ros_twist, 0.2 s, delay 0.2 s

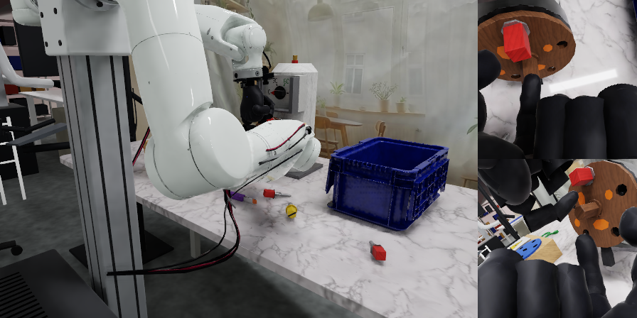R 434 -106 148, 97 21 10, 17 -93 32, 31, tips -19 -136 198, -6 -170 192, -30 -138 94, -13 -136 83, 2 -128 80. L 487 -33 198, 84 30 -46, -29 -46 -84, 32, tips -37 147 187, -24 176 182, -29 139 86, -18 136 76, 1 130 70. Camera -291 -662 371, 70 65 -29, 68 -73 0

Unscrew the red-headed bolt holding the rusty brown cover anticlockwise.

right_twist: {linear: {x: 0.000, y: 0.000, z: 0.000}, angular: {x: 0.00, y: 0.00, z: 0.00}}
right_gripper: {position: 0.029}
right_thumb: {thumb_x: 0.000, thumb_y: 0.000, thumb_z: 0.000}
right_index: {index_x: 0.000, index_y: 0.000, index_z: 0.000}
right_middle: {middle_x: 0.000, middle_y: 0.000, middle_z: 0.000}
right_ring: {ring_x: 0.000, ring_y: 0.000, ring_z: 0.000}
right_little: {little_x: 0.000, little_y: 0.000, little_z: 0.000}
left_twist: {linear: {x: 0.000, y: -0.001, z: -0.001}, angular: {x: 0.01, y: -0.01, z: -0.01}}
left_gripper: {position: 0.000}
left_thumb: {thumb_x: 0.029, thumb_y: 0.024, thumb_z: -0.013}
left_index: {index_x: 0.030, index_y: -0.051, index_z: -0.029}
left_middle: {middle_x: 0.000, middle_y: 0.000, middle_z: 0.000}
left_ring: {ring_x: 0.000, ring_y: 0.000, ring_z: 0.000}
left_little: {little_x: 0.000, little_y: 0.000, little_z: 0.000}
